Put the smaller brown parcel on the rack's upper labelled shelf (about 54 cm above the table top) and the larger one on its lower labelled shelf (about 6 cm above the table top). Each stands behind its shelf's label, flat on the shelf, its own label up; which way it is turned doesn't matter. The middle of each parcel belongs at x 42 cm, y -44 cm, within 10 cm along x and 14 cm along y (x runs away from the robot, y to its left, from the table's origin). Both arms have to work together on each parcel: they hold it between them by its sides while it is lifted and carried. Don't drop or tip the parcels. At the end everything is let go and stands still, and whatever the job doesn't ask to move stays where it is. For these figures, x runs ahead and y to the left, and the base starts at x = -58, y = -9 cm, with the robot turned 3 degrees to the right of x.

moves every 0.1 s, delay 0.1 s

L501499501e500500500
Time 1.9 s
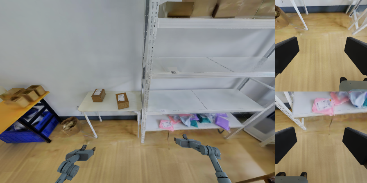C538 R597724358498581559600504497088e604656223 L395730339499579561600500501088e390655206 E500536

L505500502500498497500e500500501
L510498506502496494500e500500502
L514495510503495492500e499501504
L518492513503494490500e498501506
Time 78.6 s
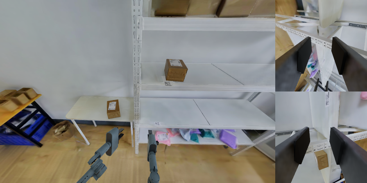C538 R525688356504533594494594467037e568654208 L468688357532552579504416554038e395658222 E500536

B516512520
B516512519
B516511519
B516511519
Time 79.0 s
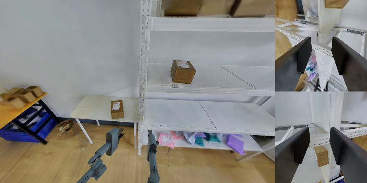C538 R525688356504533594494594467037e568654208 L468688357532552579504416554038e395658222 E500536

B516511520
B516511520
B516511520
B516512520
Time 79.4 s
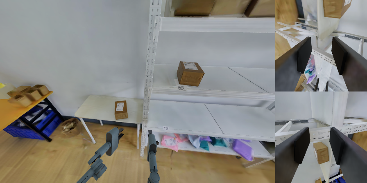C538 R525688356504533594494594467037e568654208 L468688357532552579504416554038e395658222 E500536

B516511518
B517510517
B518509516
B518509516
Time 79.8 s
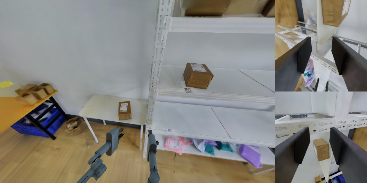C538 R525688356504533594494594467037e568654208 L468688357532552579504416554038e395658222 E500536

B518509516
B518509516
B518509515
B519508515
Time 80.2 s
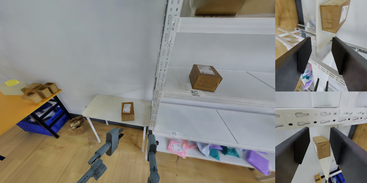C538 R525688356504533594494594467037e568654208 L468688357532552579504416554038e395658222 E500536

B519508515
B519508515
B518508516
B519507513
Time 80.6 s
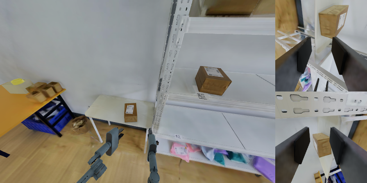C538 R525688356504533594494594467037e568654208 L468688357532552579504416554038e395658222 E500536

B520506511
B520504510
B521503509
B521503508
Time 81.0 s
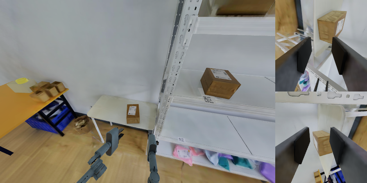C538 R525688356504533594494594467037e568654208 L468688357532552579504416554038e395658222 E500536

B521503508
B521503508
B521503508
B521503507
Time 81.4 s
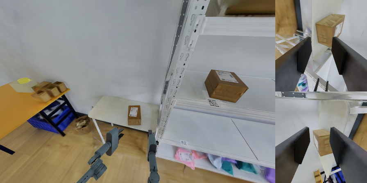C538 R525688356504533594494594467037e568654208 L468688357532552579504416554038e395658222 E500536

B521503507
B521503507
B521503508
B521503508
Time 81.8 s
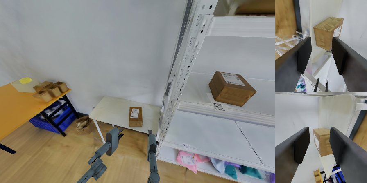C538 R525688356504533594494594467037e568654208 L468688357532552579504416554038e395658222 E500536

B521501506
B521500505
B520499503
B520499503
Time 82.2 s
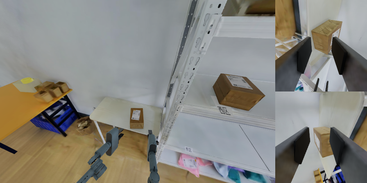C538 R525688356504533594494594467037e568654208 L468688357532552579504416554038e395658222 E500536

B520499502
B520499502
B520498502
B520498502
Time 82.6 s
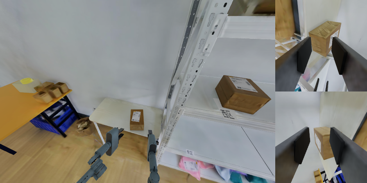C538 R525688356504533594494594467037e568654208 L468688357532552579504416554038e395658222 E500536

B520498503
B520498503
B521499502
B521499502
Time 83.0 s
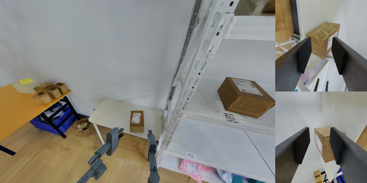C538 R525688356504533594494594467037e568654208 L468688357532552579504416554038e395658222 E500536

B521499502
B520498503
B520498502
B520498502
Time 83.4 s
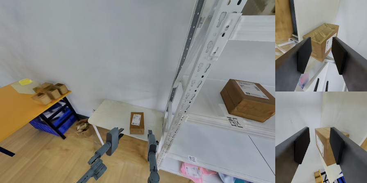C538 R525688356504533594494594467037e568654208 L468688357532552579504416554038e395658222 E500536

B520498503
B520499502
B520499502
B520499502
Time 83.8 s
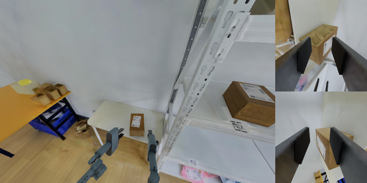C538 R525688356504533594494594467037e568654208 L468688357532552579504416554038e395658222 E500536

B520498502
B516499502
B511499501
B506500501
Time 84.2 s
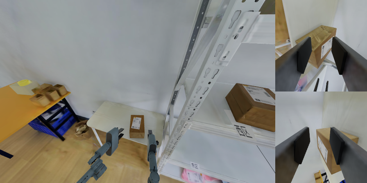C538 R525688356504533594494594467037e568654207 L468688357532552579504416554038e395658222 E500536

hold
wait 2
R500504505500499500500 L500503504
R500507510499498500500 L500506509
R500508512 L500507511
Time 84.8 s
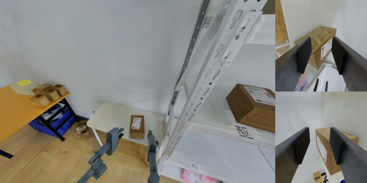C538 R524690356503534594494594466037e569654209 L468689358532552579505416554038e395658223 E500536

R499507511500498500500e510505516 L501507511
R500508512e513505517 L501508512
R500505511501498500500 L500507510500499499500
R499505510 L500506509
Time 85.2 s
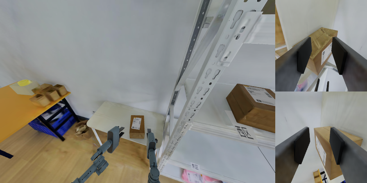C538 R523693362501534594494594466037e571655214 L468692363532552579505416553038e396658227 E500536

R500507511500498500500 L501507510
R500508512 L501507511
R501508512500499500500 L501507512
R500507512500498500500 L500507511
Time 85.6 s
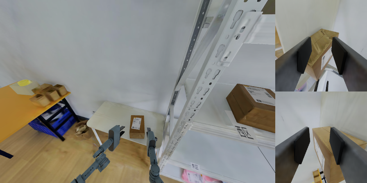C538 R523696366499534594495594466037e573656219 L468695367532552579504416553038e397658230 E500536

R500507512e509502516 L501508511
R500505509500499500500e508502514 L501506509
R499505510500498499500 L500506509
R500507512500498500500 L500507510500500499500
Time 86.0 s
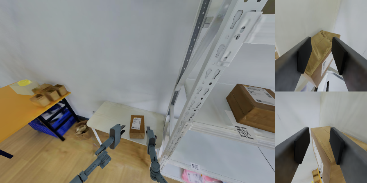C538 R523699371496534594496594466037e575656225 L468698371532552579504416553038e399657234 E500536

R500507512 L501507511
R501507511501498499500 L501507511
R500506510 L501506510
R501506510500499500500 L500506509
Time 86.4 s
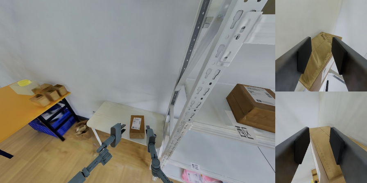C538 R523702375494534594496594466037e577656230 L469702376532552579504416553038e400657237 E500536

R499505509 L500506508
R500504507500499500500 L500504506
R500503506 L500503506
R500503506 L501504506500499499500
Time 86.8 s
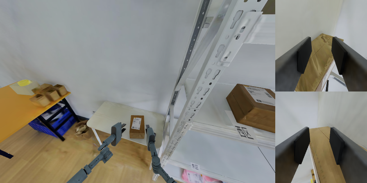C538 R522704379492534594496594466037e578656234 L469704379532552579504416553038e401656240 E500536

R499503506500499500500 L501504505
R500503505 L500503504e497499507
R501503505 L500502505e495498508
R500503505500499500500 L500503505
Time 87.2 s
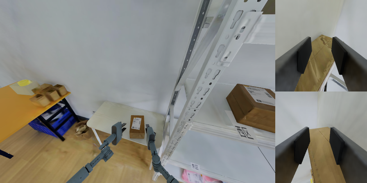C538 R522706381491534594497594465037e578656237 L469705381532551580501416554038e402656242 E500536

R500502505 L500503504
R500502504 L500502503
R500502503 L500501503
R500502502500499500500 L500501502
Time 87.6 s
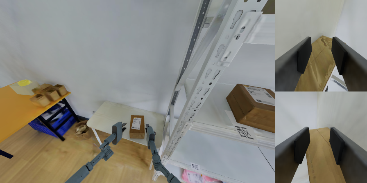C538 R522707382491534593497594465037e579655239 L469706382532552579502416554038e402655244 E500536

R500501503 L500502502
R500501503 L501502502
R500501503 L500502502
R500502502 L500501503
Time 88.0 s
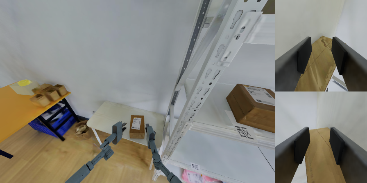C538 R522707384490534593497594465037e579655241 L469707383532551579502416554038e403655245 E500536

R500502502 L500501503
R500501503500499500500 L500501502e496499504
R500501503 L500502502e495499504
R500502502 L500501503
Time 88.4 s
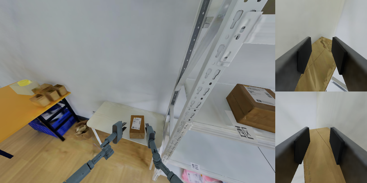C538 R522708385489534593497594465037e579655242 L469708385532551580501416554038e403655246 E500536

R500502502 L500502502
R500501503 L500502501
hold
hold
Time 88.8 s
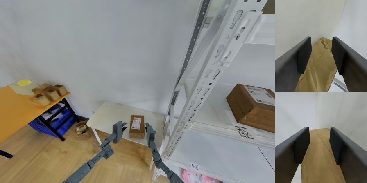C538 R522709385489534593497594465037e580655243 L469708385532551579502416554038e403655247 E500536

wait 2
R498500500 L506500500
R496500500 L512499500
R495500500 L515499500
R495500500 L514500500
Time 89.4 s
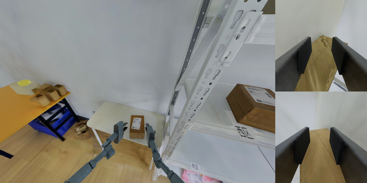C538 R522709386489534593498594465037e579655244 L473708385532551580502416554038e405655247 E500536

R495499500 L514500499
R495500500 L511500499
R494500500 L508500500e499499505
R493500500 L506501500e496499506
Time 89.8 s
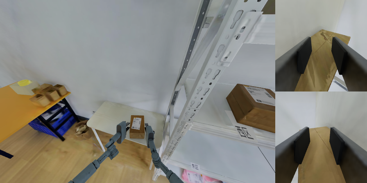C538 R520709386489534593498594465037e578654244 L478708385532551580502416554038e410654247 E500536

R493500500 L506500500
R494499500 L506500500
R493499501 L506500500
R495500501 L504500500
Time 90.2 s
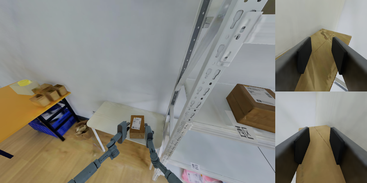C538 R519709386490534593498594465037e577654245 L479709386531552580502416554038e410654249 E500536

hold
R499494499 L501494499
R499488499 L501487499
R499491500 L502490500
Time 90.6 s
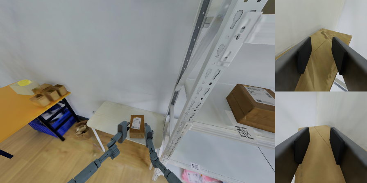C538 R519708386490534593499594465037e576654245 L479707386531552580502416554038e410654249 E500536

R499492498 L501491498e489500503
R498488496 L500488496e486500502
R498487495 L500487496
R498492497 L501492498
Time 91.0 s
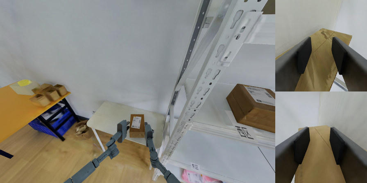C538 R519703385490535593499594465037e575654241 L479703385531552580502416554038e406654250 E500536

R497496494e504502496 L500495494
R496495489e504502493 L498495489
R495494487 L498495487
R497496492 L499497492
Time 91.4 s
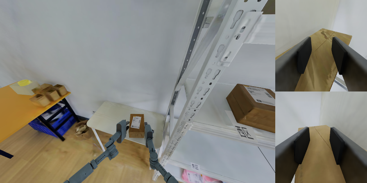C538 R518701382490534593498594465037e575655239 L478700382531552580502416554038e403655248 E500536

R497499492 L499499492
R496498489 L499498488
R495497487 L498497486
R495499486 L498498486
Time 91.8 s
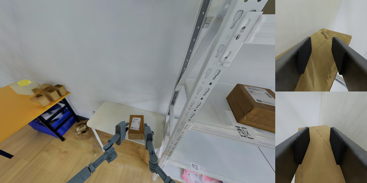C538 R517700378491534593498594465037e575656234 L477699378531552580502416554038e401655244 E500536

R495498486 L498498486
R495498486 L498499486
R496498489 L498499489
R496499489 L498499489
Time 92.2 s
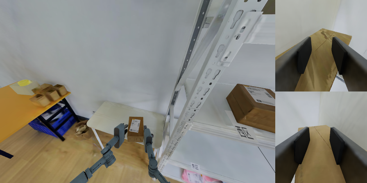C538 R515699373491535593498594465037e575656230 L476698372531552580502416554038e399656239 E500536

R495498487e505501494 L498498487
R495498486e505501494 L498499486
R495498486 L498498486
R495498486 L498498486
